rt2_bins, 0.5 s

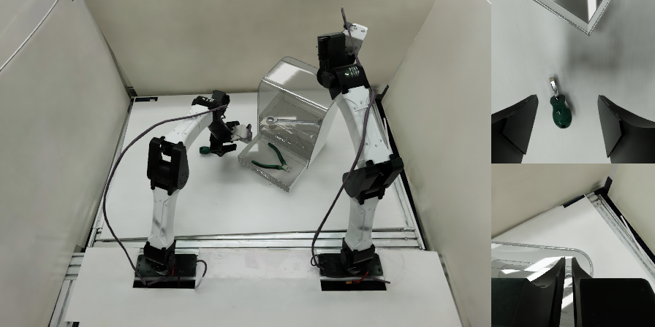R 511 -269 376, 79 -48 -37, -52 -86 0, 7. L 435 126 86, 5 -32 -95, -99 10 -9, 67. Camera -184 13 956, 53 2 -85, 0 -100 -3

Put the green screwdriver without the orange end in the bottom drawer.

0 128 128 128 128 128 128 237 140 166 118 114 141 146 72
